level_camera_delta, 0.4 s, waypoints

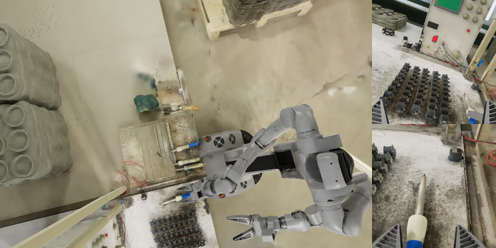R -4 1424 -259, -72 64 -27, -35 1 94, 65. L 257 1259 -399, -92 33 -20, -31 -32 90, 119. Camera 1444, 2 99 11, 100 -2 0

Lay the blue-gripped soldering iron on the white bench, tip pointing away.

R536436514498500506501
